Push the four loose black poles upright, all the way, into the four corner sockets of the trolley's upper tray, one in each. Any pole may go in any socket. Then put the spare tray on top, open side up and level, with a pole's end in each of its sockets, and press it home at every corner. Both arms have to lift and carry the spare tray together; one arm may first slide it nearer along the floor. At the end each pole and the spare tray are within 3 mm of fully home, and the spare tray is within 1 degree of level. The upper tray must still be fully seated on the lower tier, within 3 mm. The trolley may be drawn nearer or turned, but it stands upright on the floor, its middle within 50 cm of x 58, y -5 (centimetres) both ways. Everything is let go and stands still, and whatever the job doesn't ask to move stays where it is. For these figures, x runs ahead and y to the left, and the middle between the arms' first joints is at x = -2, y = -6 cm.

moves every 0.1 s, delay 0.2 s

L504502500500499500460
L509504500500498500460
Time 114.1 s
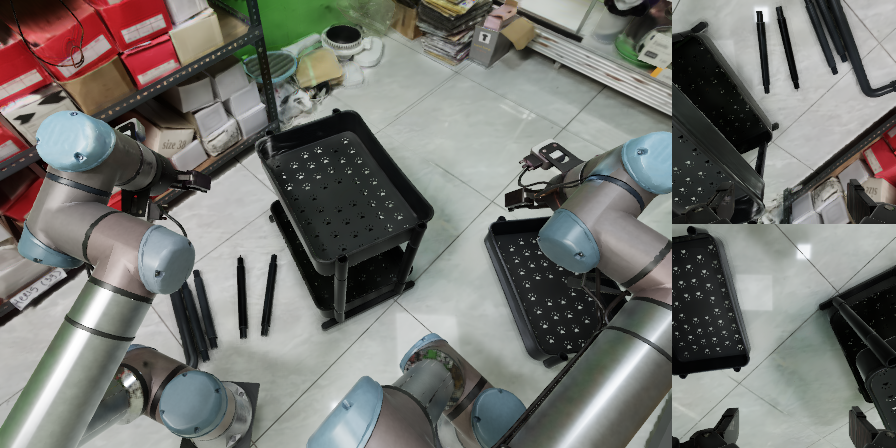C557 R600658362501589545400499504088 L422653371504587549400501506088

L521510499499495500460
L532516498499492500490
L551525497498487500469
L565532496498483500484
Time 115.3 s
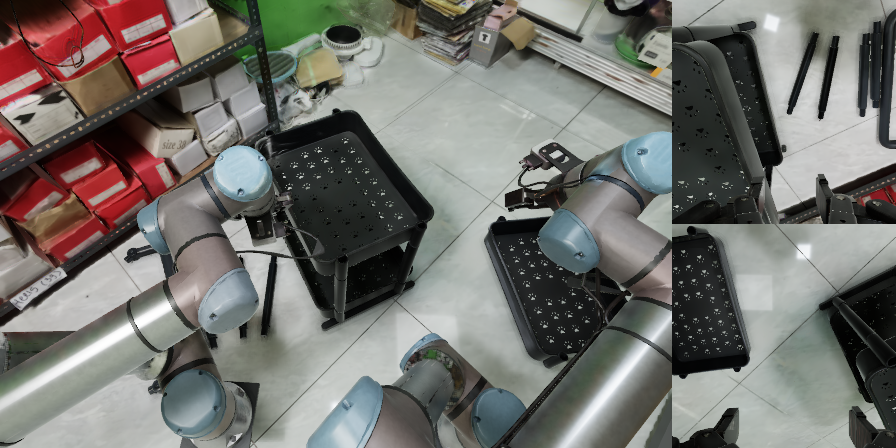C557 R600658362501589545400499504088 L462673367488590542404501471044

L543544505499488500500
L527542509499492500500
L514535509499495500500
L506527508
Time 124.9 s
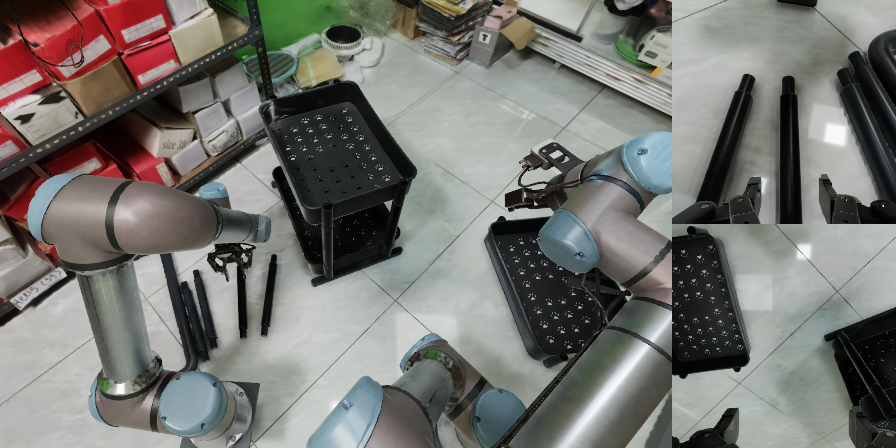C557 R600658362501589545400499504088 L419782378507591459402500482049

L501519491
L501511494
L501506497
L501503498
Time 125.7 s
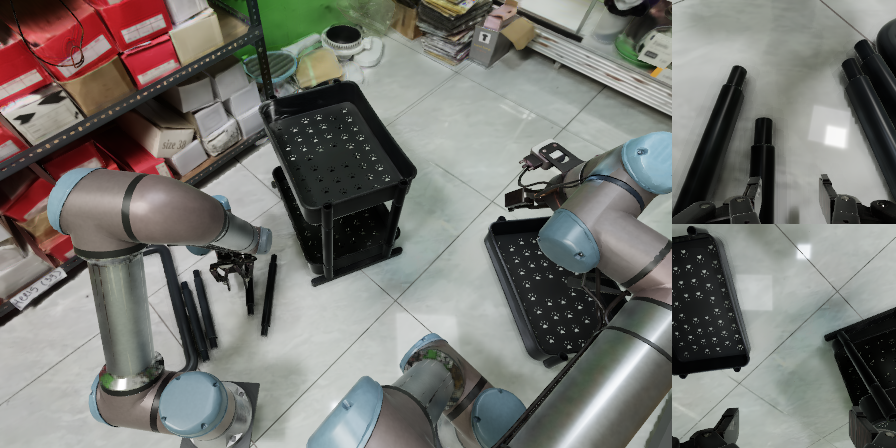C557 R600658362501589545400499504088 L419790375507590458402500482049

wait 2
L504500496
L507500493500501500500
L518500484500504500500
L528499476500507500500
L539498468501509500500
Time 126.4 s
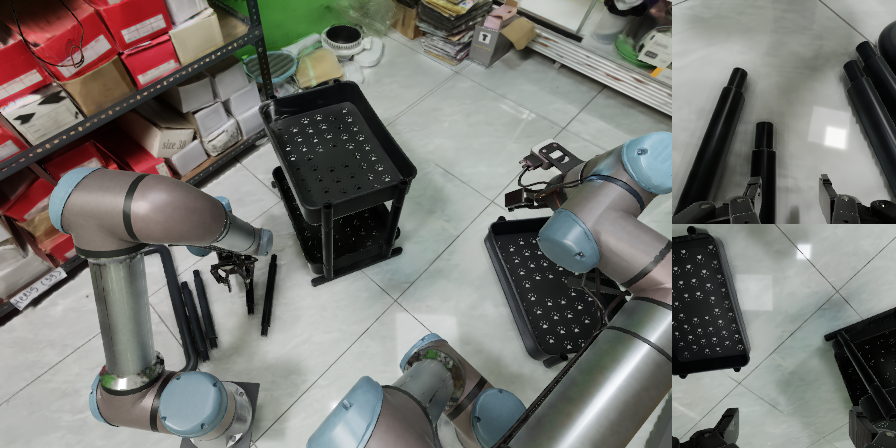C557 R600658362501589545400499504088 L420791374507590457401500483049

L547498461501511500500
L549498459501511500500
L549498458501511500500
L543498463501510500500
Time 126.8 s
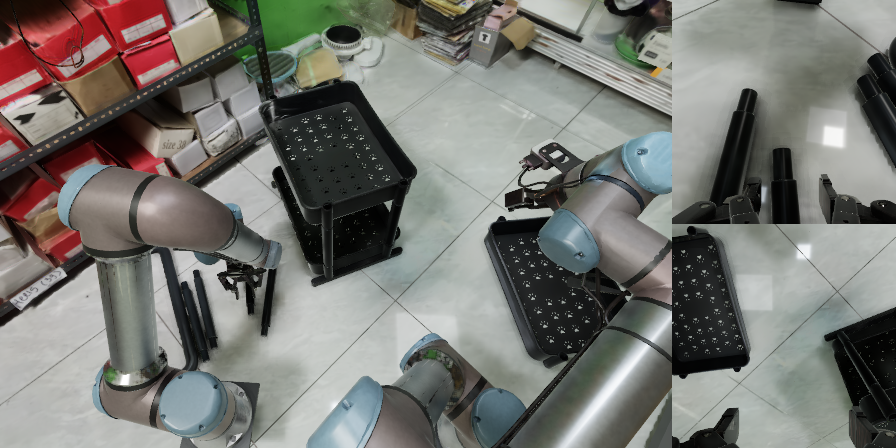C557 R600658362501589545400499504088 L428791366504590457401500490049

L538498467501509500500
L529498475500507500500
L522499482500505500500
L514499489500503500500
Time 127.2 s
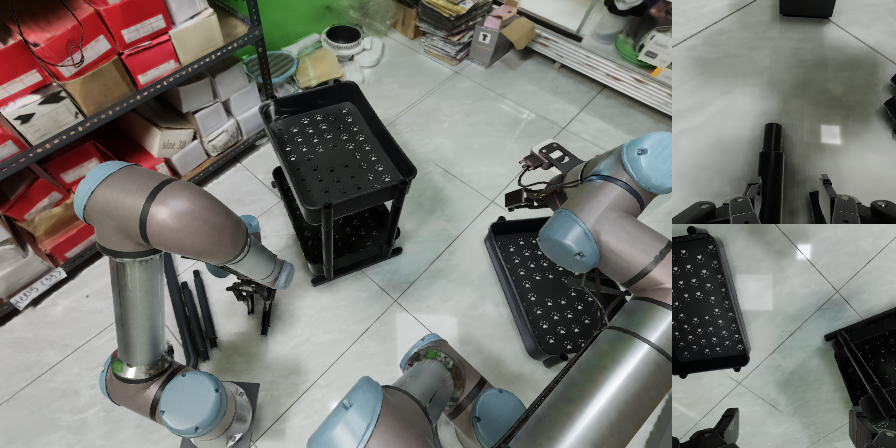C557 R600658362501589545400499504088 L439791356500590457400500498049

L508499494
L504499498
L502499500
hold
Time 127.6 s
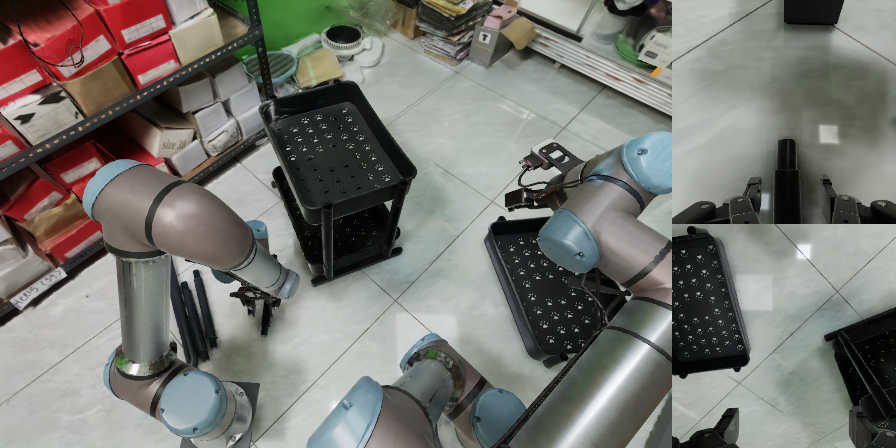C557 R600658362501589545400499504088 L442791352499590457400499501049

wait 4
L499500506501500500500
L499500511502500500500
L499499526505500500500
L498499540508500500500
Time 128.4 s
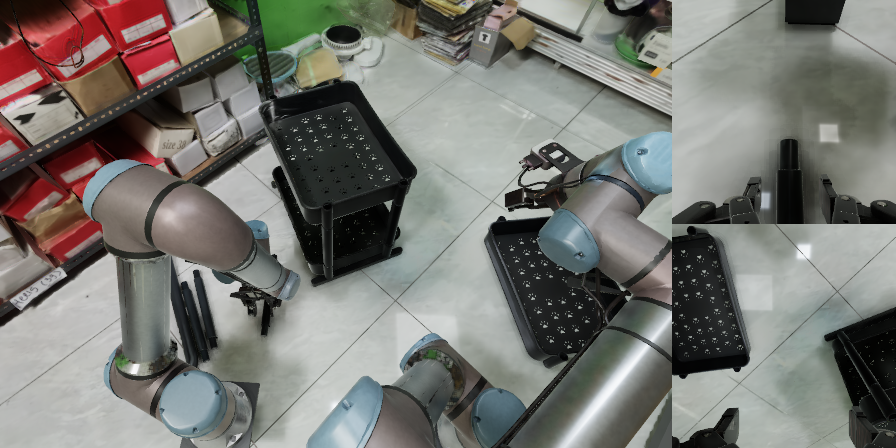C557 R600658362501589545400499504088 L443791353499590457400500502049

L498499551511500500500
L497500558512500500500
L497500556512500500500
L498500551511500500500
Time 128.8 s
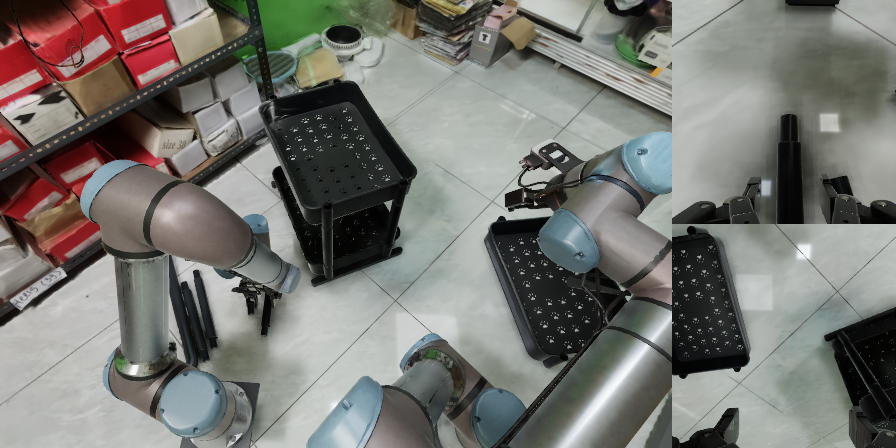C557 R600658362501589545400499504088 L443790361499593463400500502049

L498500540508500500500
L498500530506500500500
L499501519504500500500
L499501510
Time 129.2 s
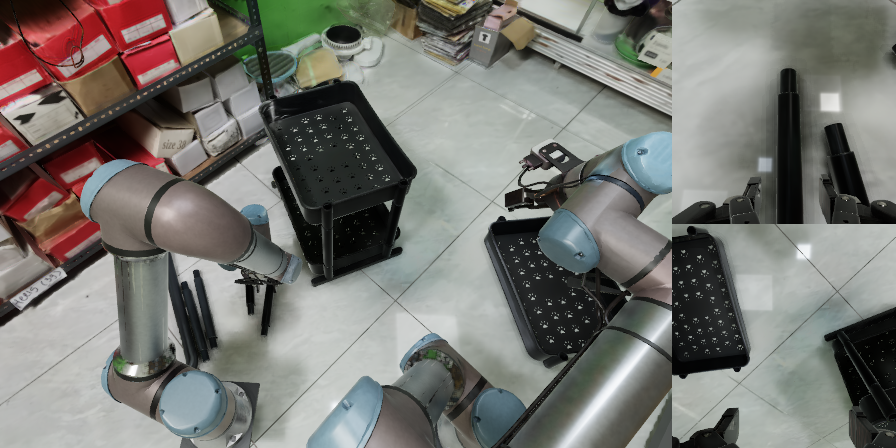C557 R600658362501589545400499504088 L443790373500596471400500502049

L499502505
L499502502
hold
hold
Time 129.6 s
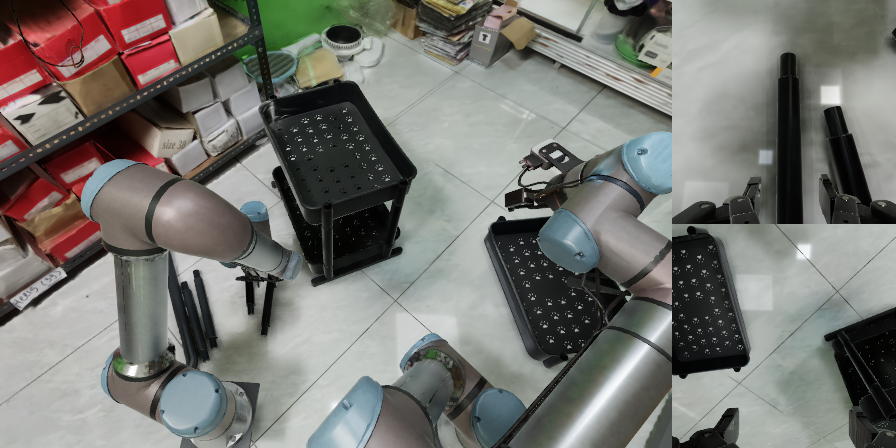C557 R600658362501589545400499504088 L443790377500597475400501502049

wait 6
L500504498
L500509496499500501500
L500515494
L500520492
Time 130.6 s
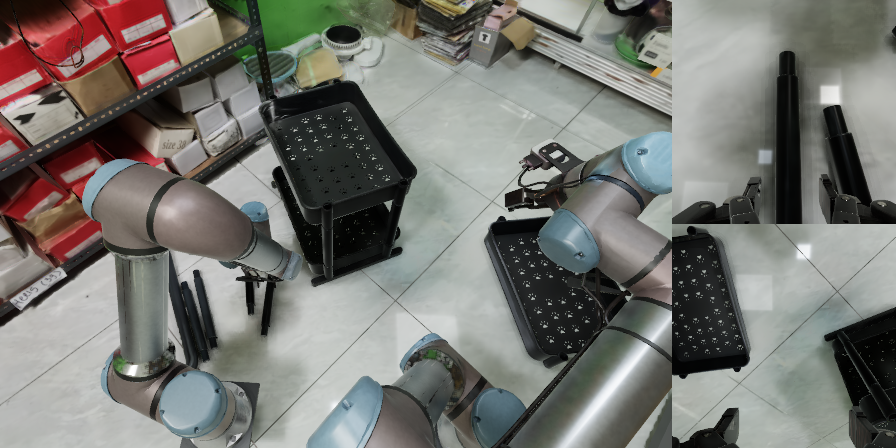C557 R600658362501589545400499504088 L443790378500597475400501502049

L501523492
L501524492
L501524492
L501524492
